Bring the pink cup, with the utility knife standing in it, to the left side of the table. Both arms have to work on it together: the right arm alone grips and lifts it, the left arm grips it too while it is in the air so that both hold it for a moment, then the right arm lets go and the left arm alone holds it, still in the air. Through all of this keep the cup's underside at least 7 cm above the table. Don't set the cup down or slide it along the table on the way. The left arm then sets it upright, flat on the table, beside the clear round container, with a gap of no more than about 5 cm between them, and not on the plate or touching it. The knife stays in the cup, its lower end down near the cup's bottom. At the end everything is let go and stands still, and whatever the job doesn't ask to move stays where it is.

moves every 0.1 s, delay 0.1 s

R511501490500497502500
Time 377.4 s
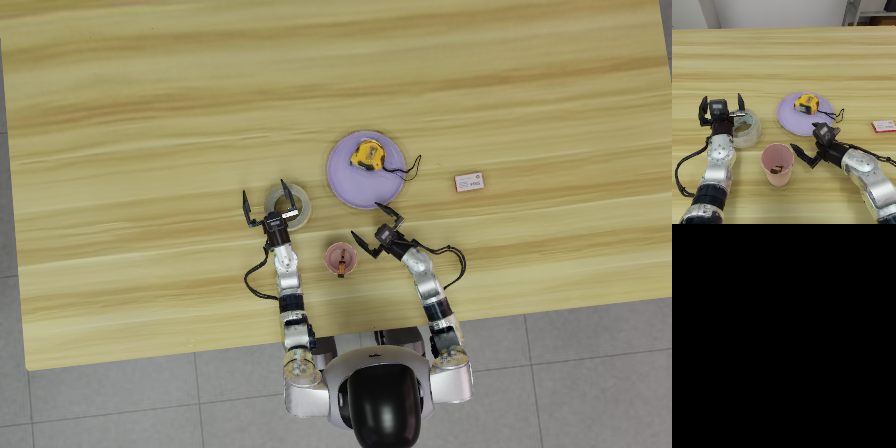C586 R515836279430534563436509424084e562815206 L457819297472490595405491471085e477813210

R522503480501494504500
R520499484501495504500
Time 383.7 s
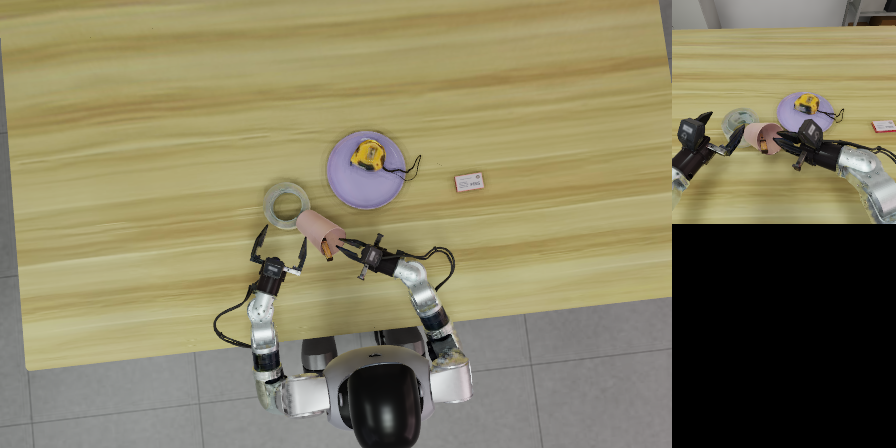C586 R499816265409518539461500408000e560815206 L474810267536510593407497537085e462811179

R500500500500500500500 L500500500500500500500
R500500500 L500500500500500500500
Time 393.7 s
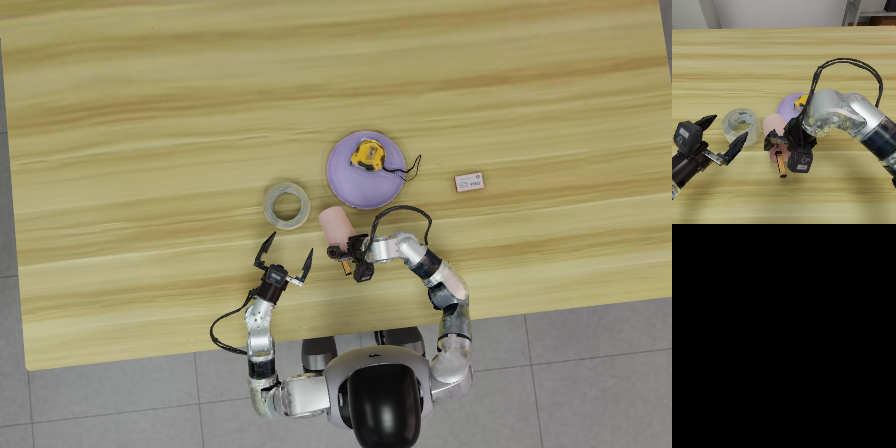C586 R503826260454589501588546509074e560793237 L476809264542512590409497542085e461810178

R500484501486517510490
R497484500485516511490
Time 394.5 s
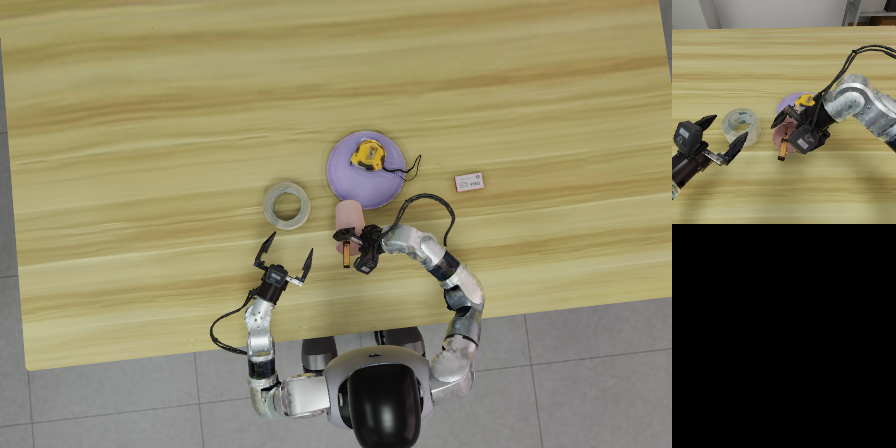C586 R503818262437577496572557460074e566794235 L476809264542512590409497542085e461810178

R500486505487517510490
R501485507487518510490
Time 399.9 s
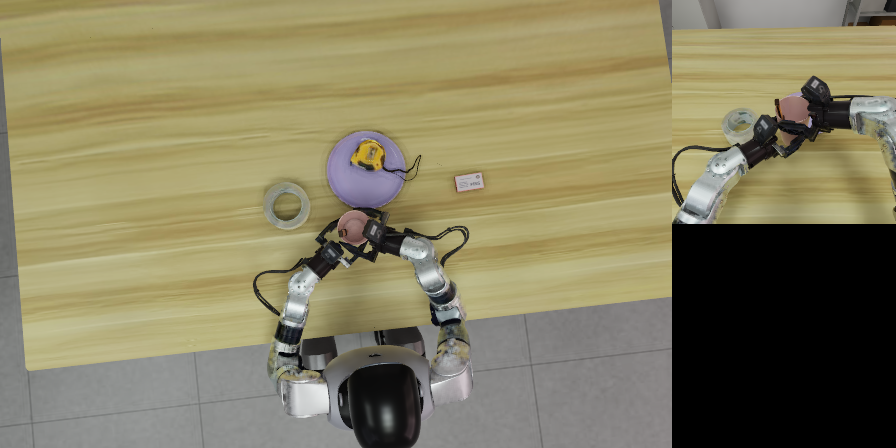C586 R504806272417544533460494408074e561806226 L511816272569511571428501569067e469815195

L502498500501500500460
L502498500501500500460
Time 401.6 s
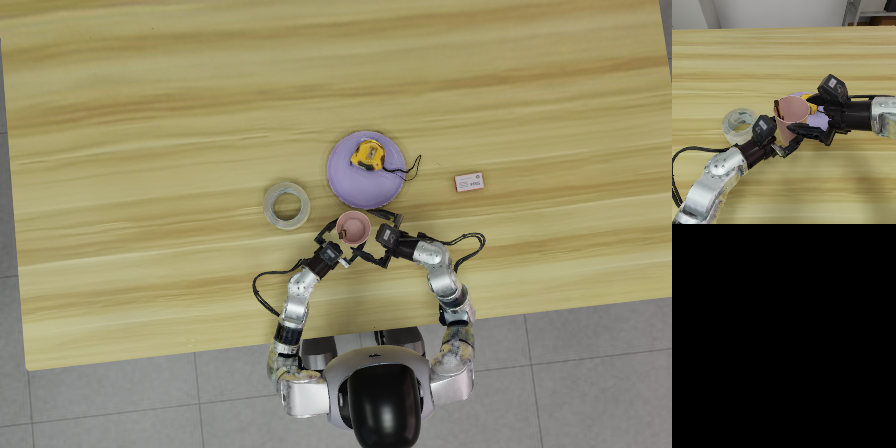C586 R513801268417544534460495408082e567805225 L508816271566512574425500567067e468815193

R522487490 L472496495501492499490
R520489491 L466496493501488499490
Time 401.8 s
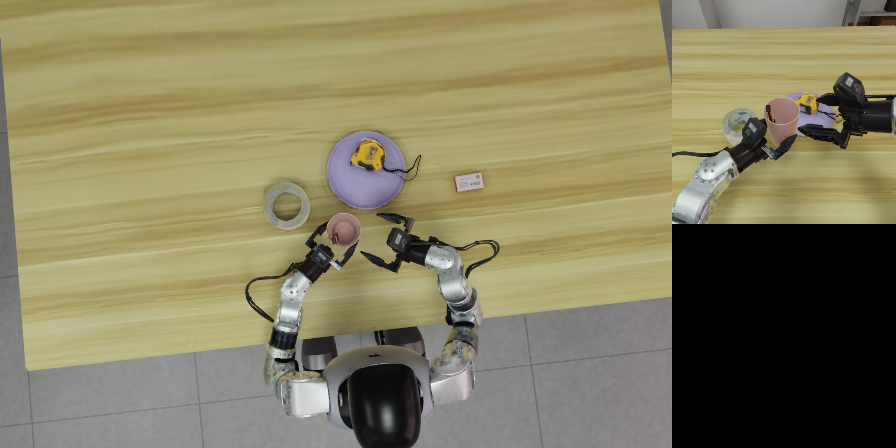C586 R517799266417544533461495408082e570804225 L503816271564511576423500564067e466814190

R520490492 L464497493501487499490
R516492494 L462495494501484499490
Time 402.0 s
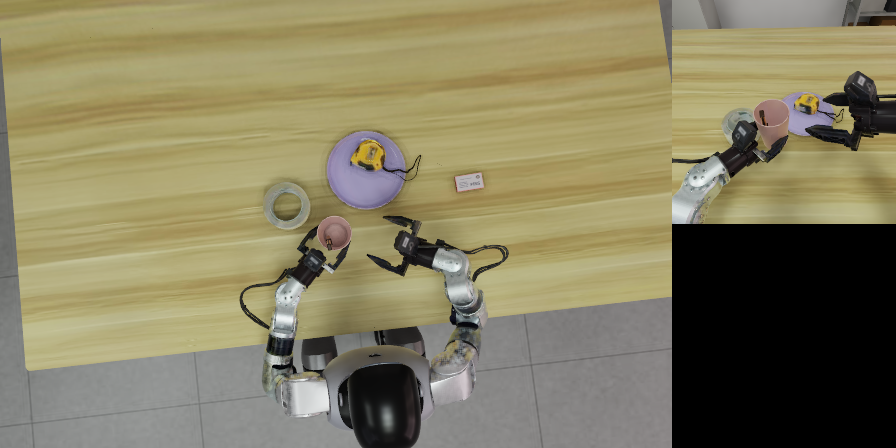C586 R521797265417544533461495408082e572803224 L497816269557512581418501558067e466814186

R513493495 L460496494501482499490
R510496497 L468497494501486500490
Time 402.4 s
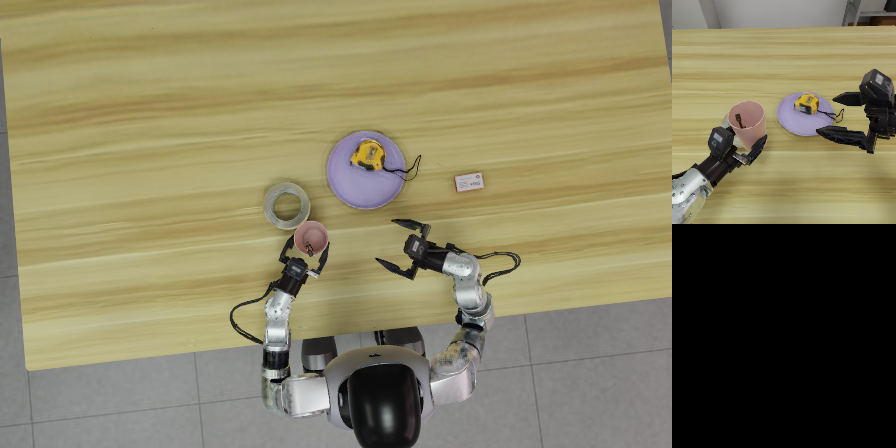C586 R524795264416543533461495408082e575802224 L485816267541511590409500542067e466813179

R502500500 L471498494501486500490
R502501500 L469500494501486500490
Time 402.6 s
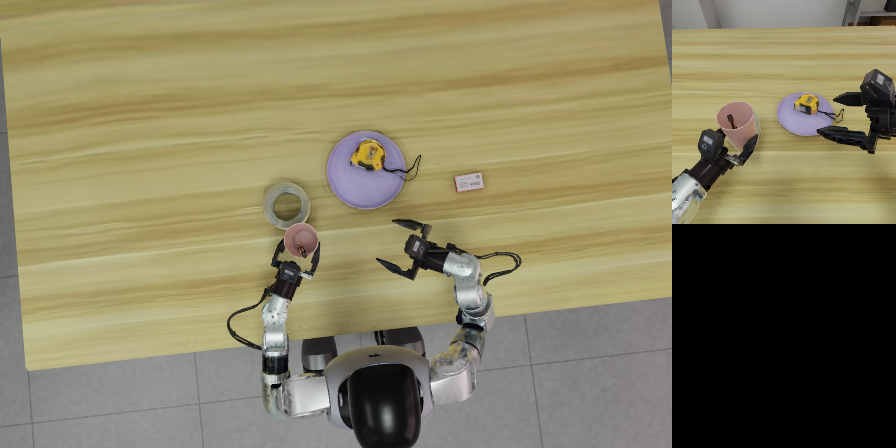C586 R524795264416543533461495408082e575802224 L479816266532511594405500532067e467813177

R502501501 L465503493501484500490
R502501501e506496499 L470504494500486500490
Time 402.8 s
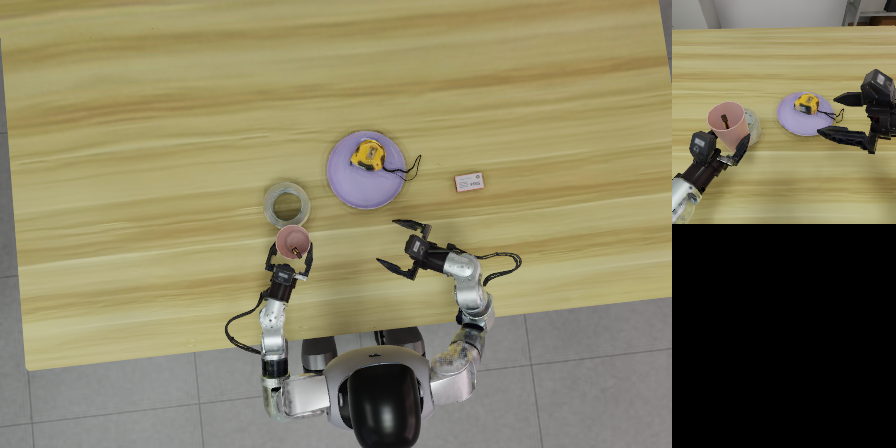C586 R524795264416543533461494408082e575802224 L474816265524511597403500524067e468813175

Re507496499 L472513494500486500490
L471522493500484500490
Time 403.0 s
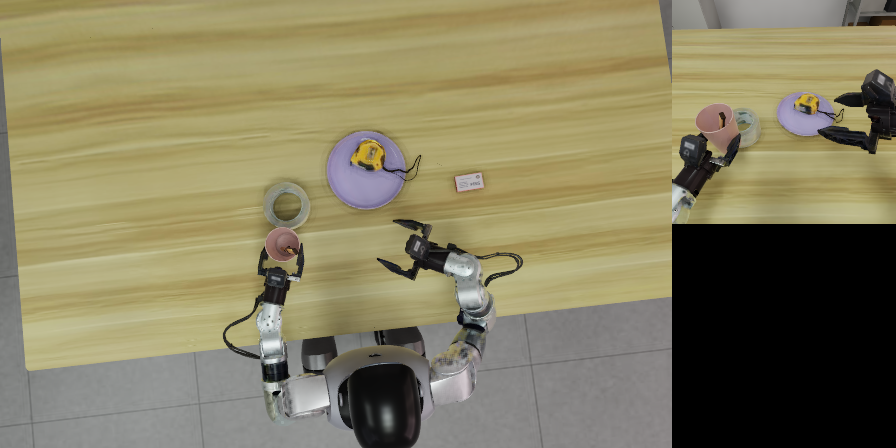C586 R524795264417544533460494408082e576801223 L469817264516510598401501516067e469813174

L472525493499485500490
L481530495499488501490
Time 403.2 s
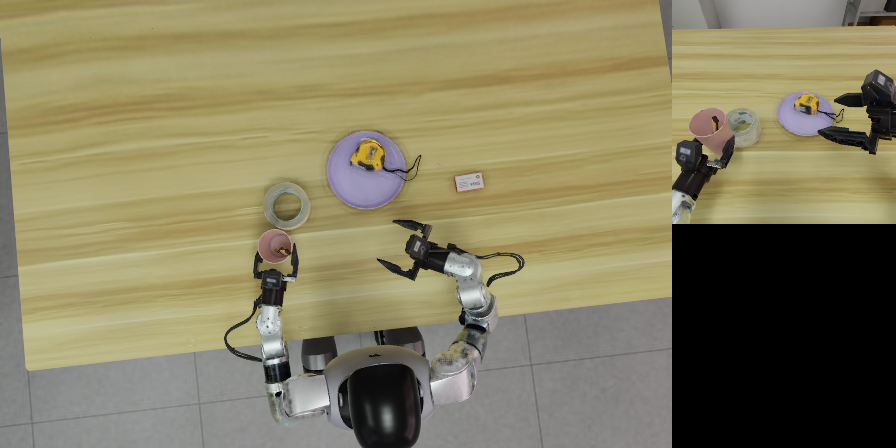C586 R524795263416544533461494408082e576801223 L464821263506510599400502506067e471813173

L489534496499491501490
L494535497499493501490
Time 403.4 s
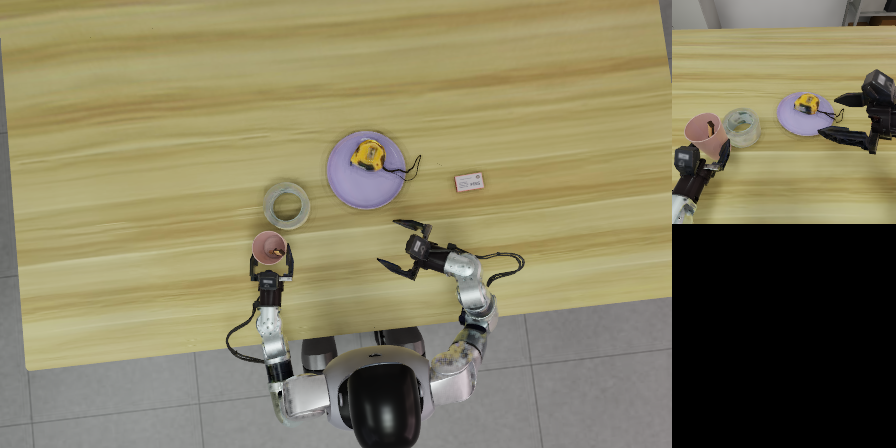C586 R524795264416544533460494408082e576801223 L462826263499510600400502499067e474814174

L497530497499495502490
L499521497499497501490
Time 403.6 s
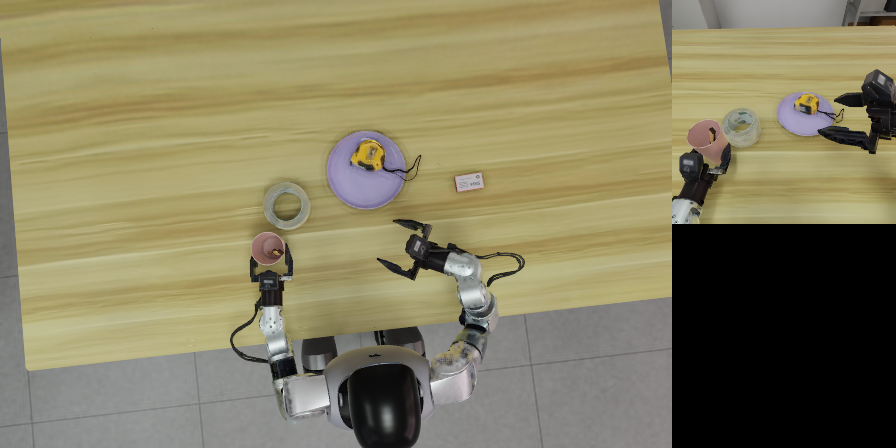C586 R524795264416544533460494408082e576801223 L461831263496510599400501496067e475815175

L501518497
L502516498
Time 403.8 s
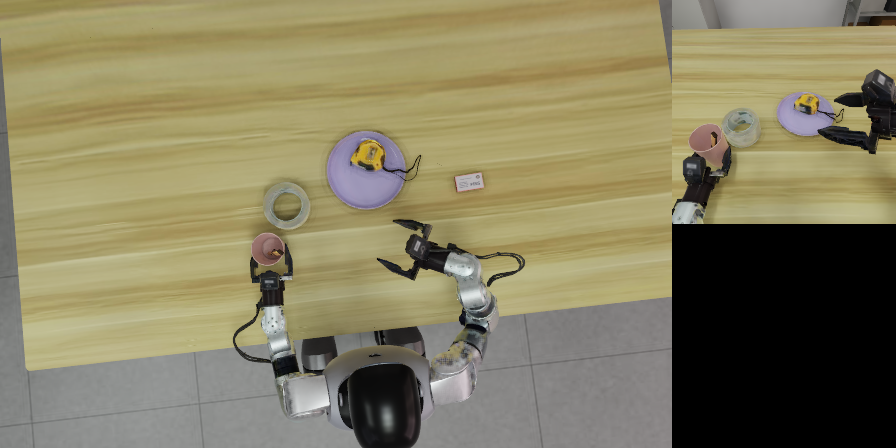C586 R524795264416544533460494408082e577801223 L460834262494510599400501494067e476815176

Re506496499 L502516498
Re507495499 L502514498
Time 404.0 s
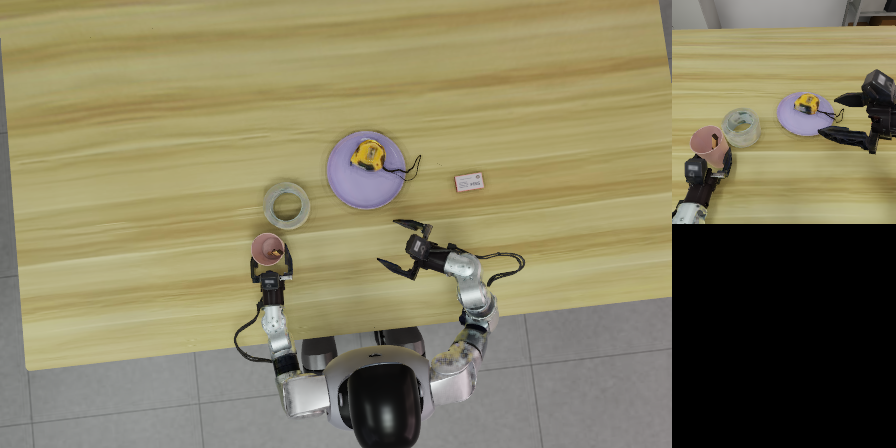C586 R524796264417544534460494409082e578800223 L460837263493510599400501493067e476816177

R499499498 L502512498
R499499499 L502512498
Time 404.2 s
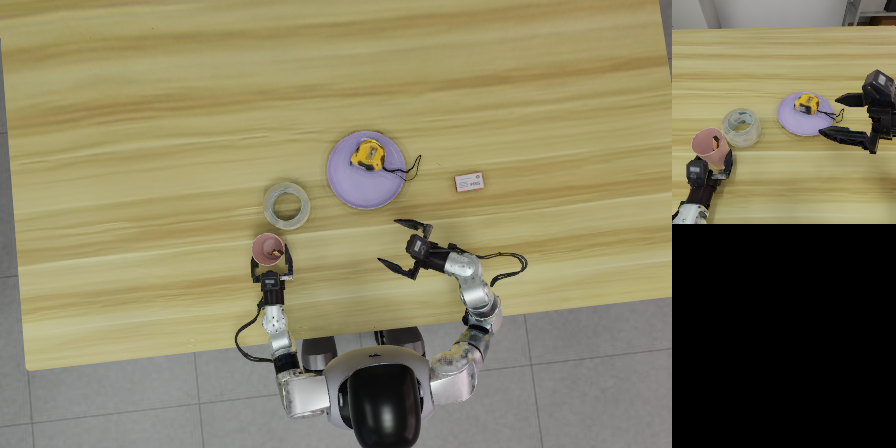C586 R524795264416544533461494408082e578800223 L460838263494510599400501493067e476816177

L502512498
L502512498
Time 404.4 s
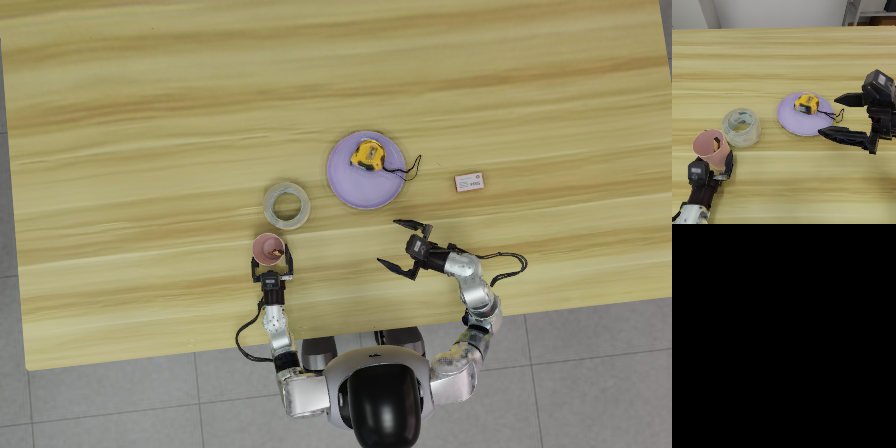C586 R524795264416543533461494408082e578800223 L460839263494510599400501493067e476816178

L501509497
L502508497
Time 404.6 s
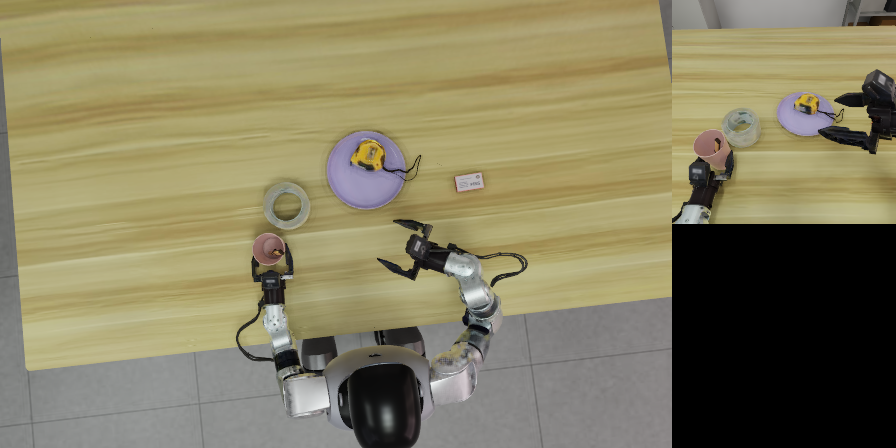C586 R524795264416544533460494408082e578800223 L460839263494507600400500494067e476816179

L502508496
L501508496
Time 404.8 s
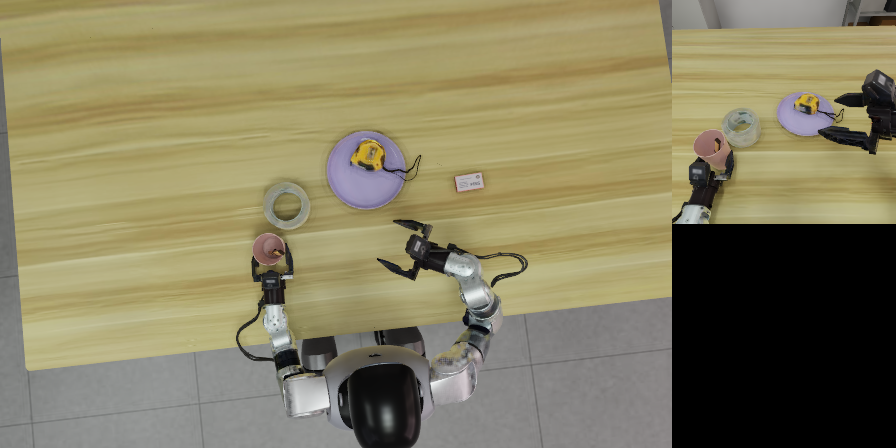C586 R524795263416544533460494408082e578800223 L460839263494507600400500494067e476816179

L502508497
L502508497
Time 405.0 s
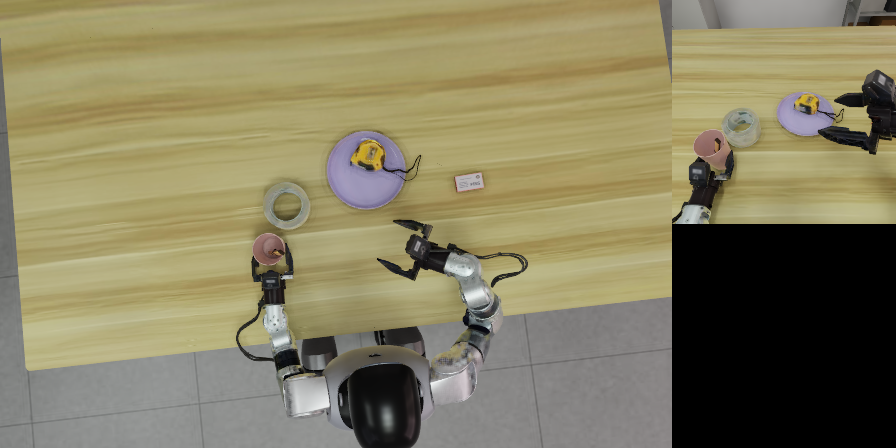C586 R524795264416544533460494408082e578800223 L460839263494507600400500494067e476816179

L501508497
L501508497
L501507498
L501505498
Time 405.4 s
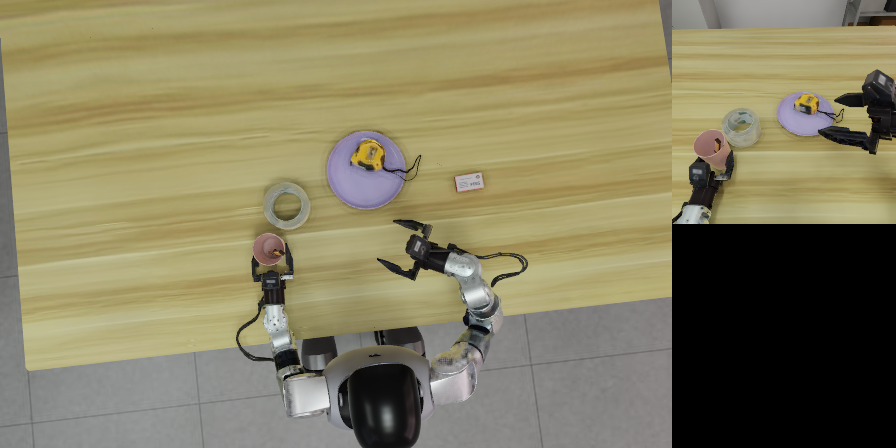C586 R524795264416544533460494408082e578800223 L460839263494507600400500494066e476816179

L501505498
L501505498498500500519
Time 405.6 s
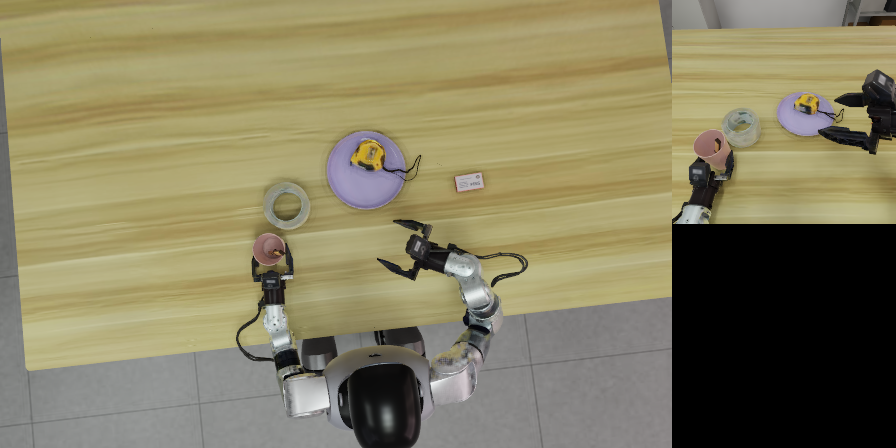C586 R524795264416544533460494408082e578800223 L460839263494507600400500494066e476816179

L500505498498500500519
L500503498499500500515
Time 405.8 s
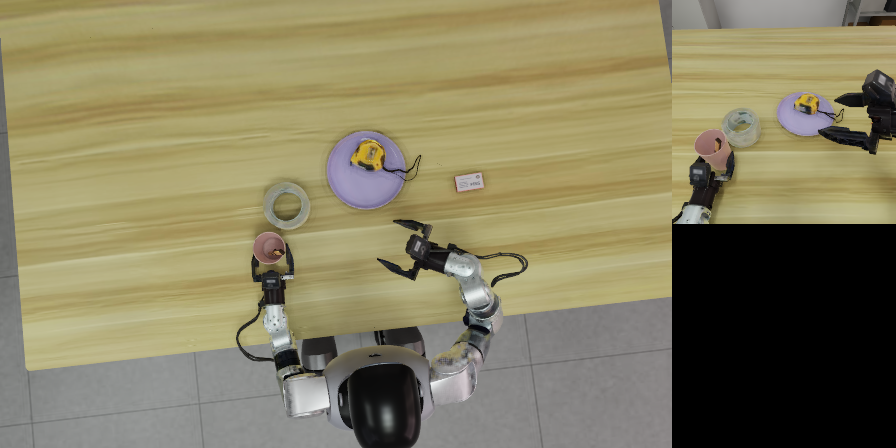C586 R524795264416544533460494408082e578800223 L461843261494513599400501494082e476816179

L500492503504500501500
L500492503504500501500
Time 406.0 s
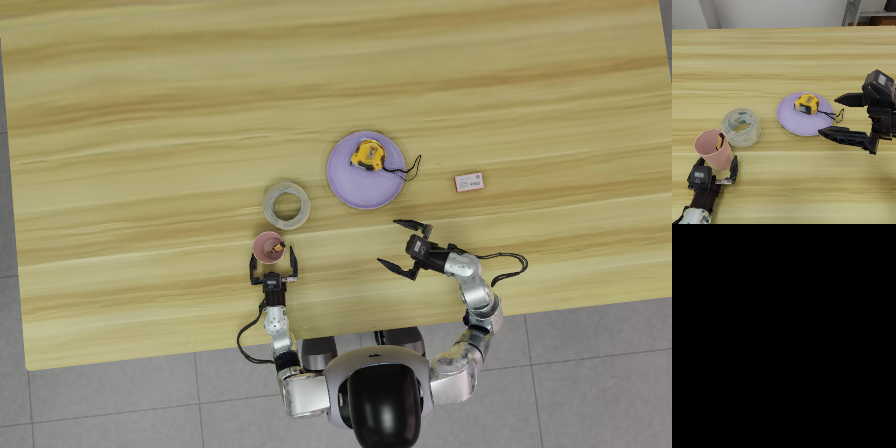C586 R524795264416544533460494408082e578800223 L461843261494512599400500494083e477816179

L500495502
L500498501
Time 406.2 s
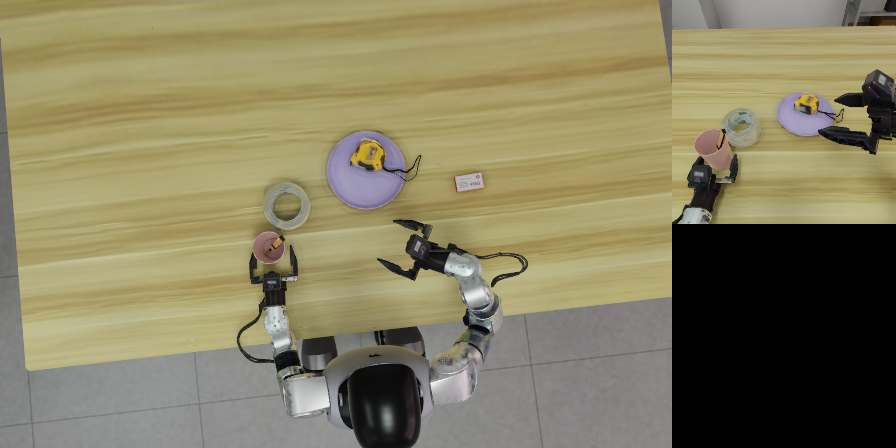C586 R524795264416544533460494408082e578800223 L461842262494510599400500494083e477816179

L500496488
L501495474
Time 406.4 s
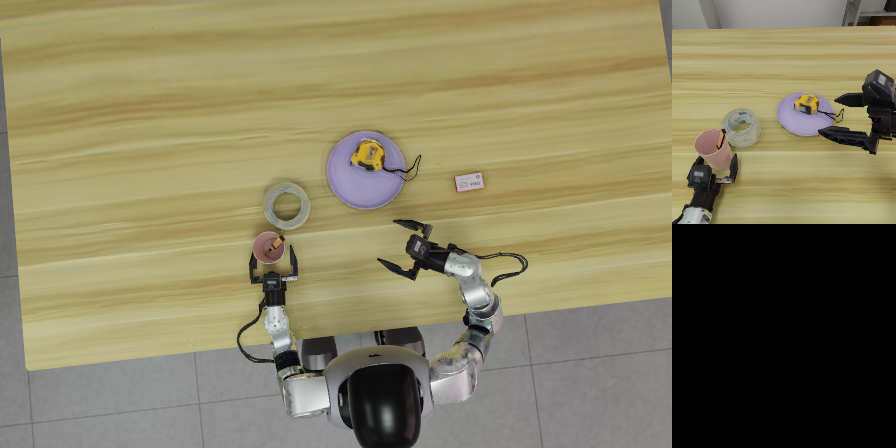C586 R524795264416544533460494408082e578800223 L461842261494510599400500494083e477816177

L503484463
L504473461
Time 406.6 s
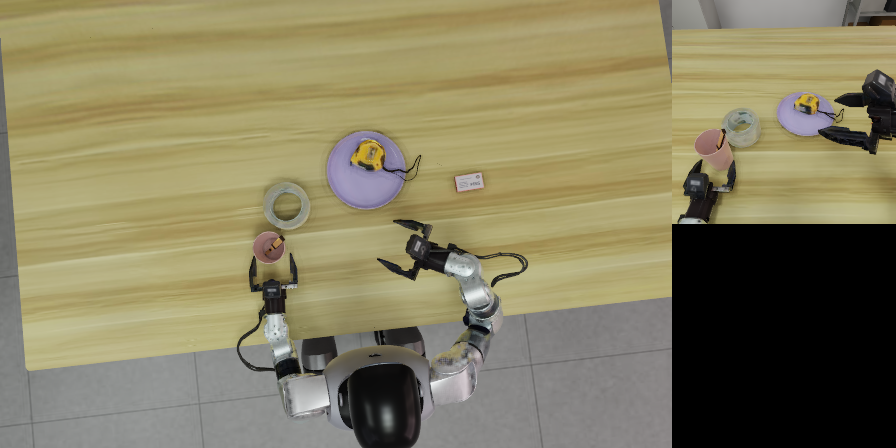C586 R524795264416544533460494408082e578800223 L461841253493512599400499494083e478814171

L504465469
L503463478
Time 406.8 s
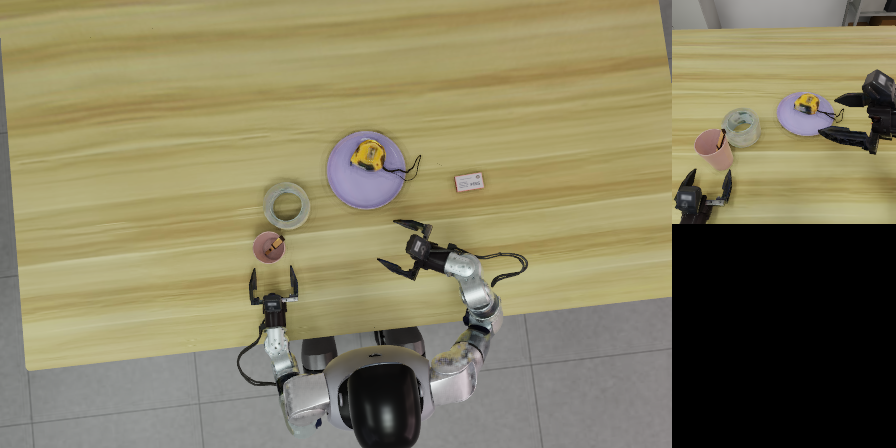C586 R524795264416544533460494408082e578800223 L461836246493511599400499493083e479811164

L502474490
L501487497
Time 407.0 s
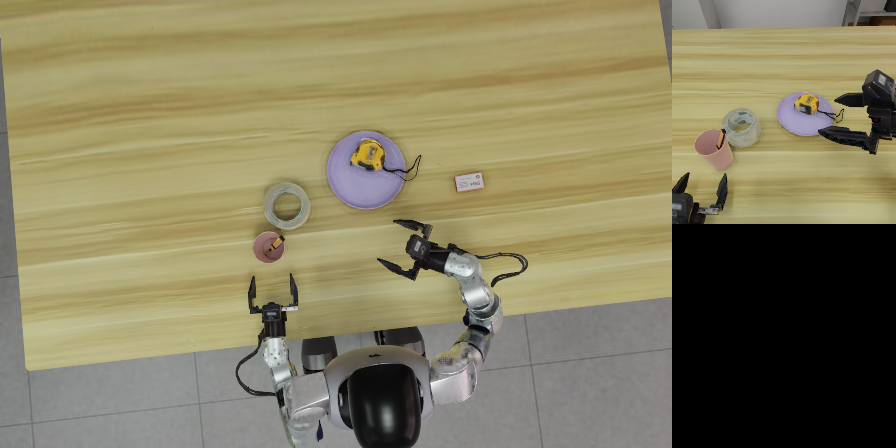C586 R524795264416544533460494408082e578800223 L462830244494510599400499494083e479808160

L500497500
hold
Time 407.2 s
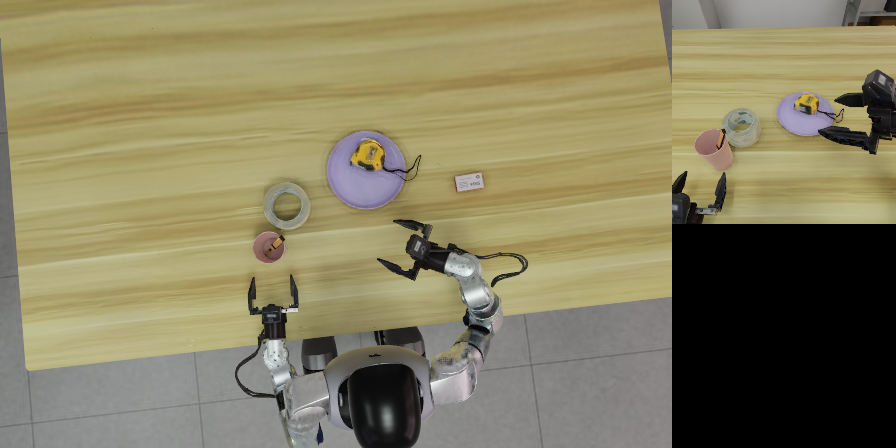C586 R524795264416544533460494408082e578800223 L462830244494509599400499494083e479808160

hold
hold
hold
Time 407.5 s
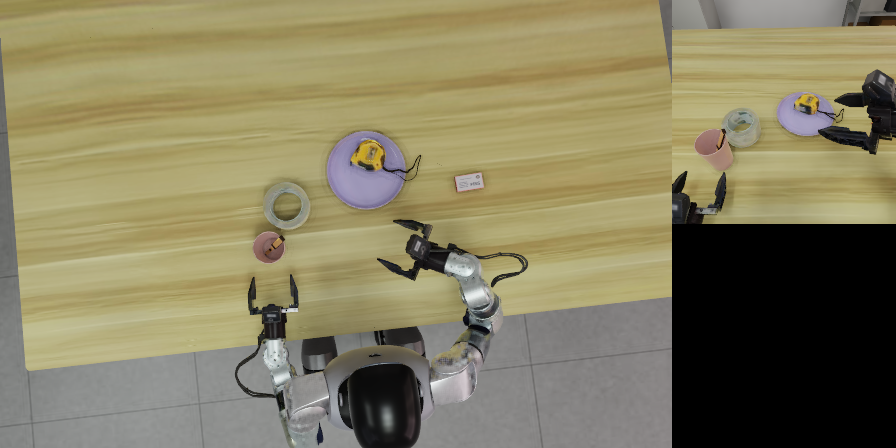C586 R524795264416544533460494408082e578800223 L462829244494509599400500494083e479808160

hold
hold
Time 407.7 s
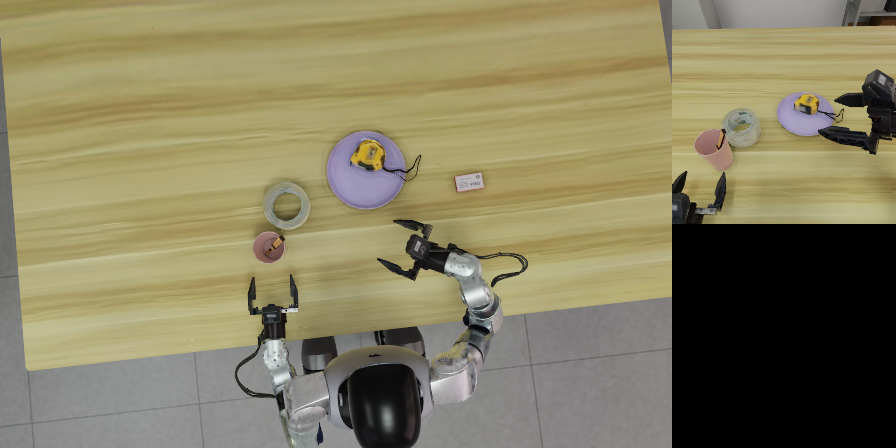C586 R524795264416544533460494408082e578800223 L462829244494509599400500494083e479808159

hold
hold
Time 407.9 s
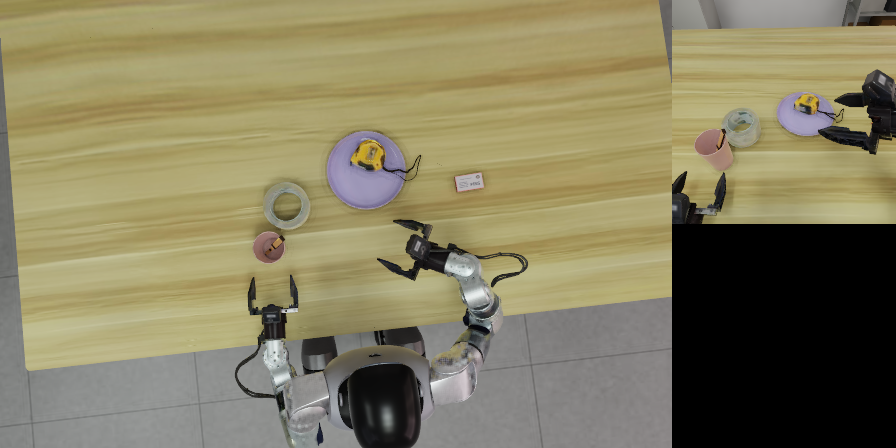C586 R524795264416544533460494408082e578800223 L462830244494509599400500494084e479808159

hold
hold
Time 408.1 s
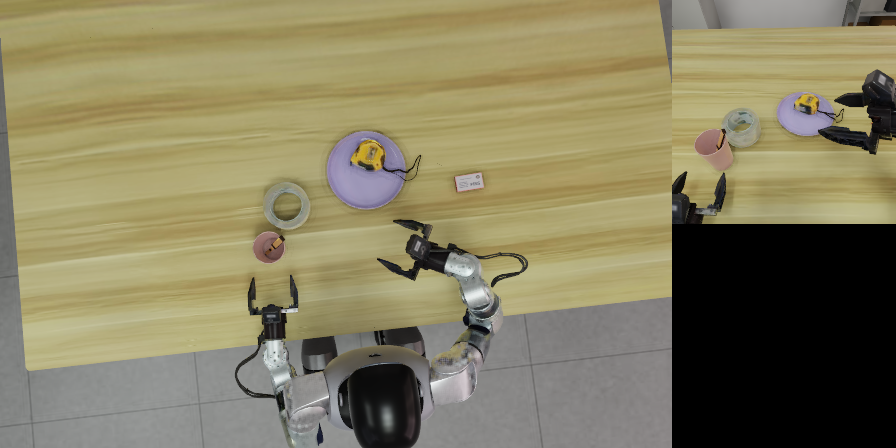C586 R524795264416544533460494408082e578800223 L462830244494509599400500494084e479808159

hold
hold
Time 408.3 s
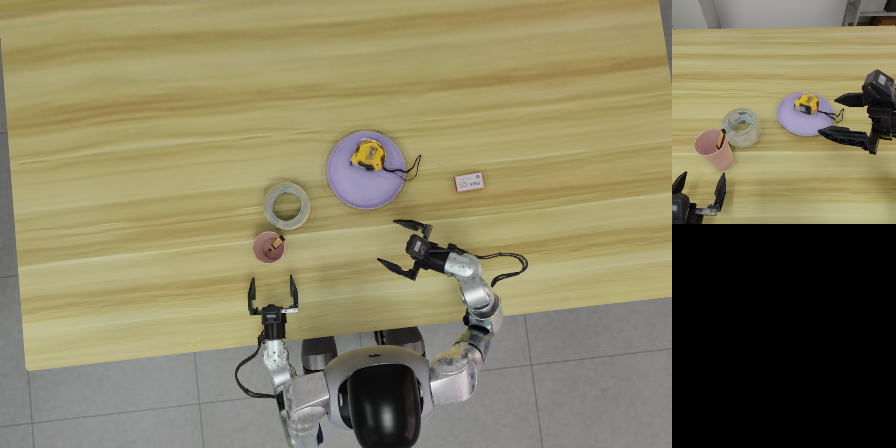C586 R524795264416544533460494408082e578800223 L462830244494509599400500494084e479808159

hold
hold
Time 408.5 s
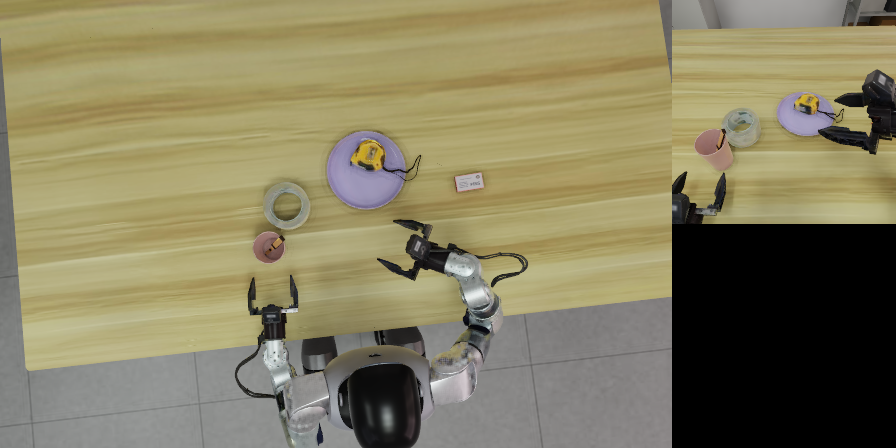C586 R524795264416544533460494408082e578800223 L462830244494509599400500494084e479808159

hold
hold
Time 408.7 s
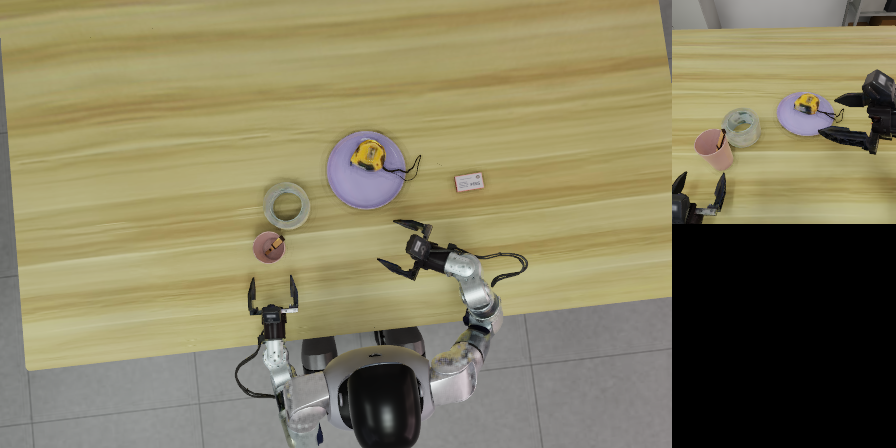C586 R524795264416544533460494408082e578800223 L462830244494509599400500494084e479808159

done
